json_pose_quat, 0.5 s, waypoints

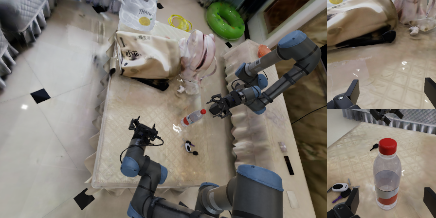R 255 0 194, 47 73 -50, 84 -54 0, 87. L 515 298 134, 20 -88 -42, -97 -22 0, 88. Camera 542 692 957, -6 -53 -84, -77 -52 38
{"right": {"position": [0.255, 0.000, 0.194], "rotation": [0.238, -0.762, -0.414, -0.438], "gripper": 0.087}, "left": {"position": [0.515, 0.298, 0.134], "rotation": [0.336, 0.661, -0.525, 0.419], "gripper": 0.088}}

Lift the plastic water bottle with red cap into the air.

{"right": {"position": [0.300, 0.066, 0.149], "rotation": [0.237, -0.761, -0.414, -0.438]}, "left": {"rotation": [0.335, 0.661, -0.525, 0.419]}}
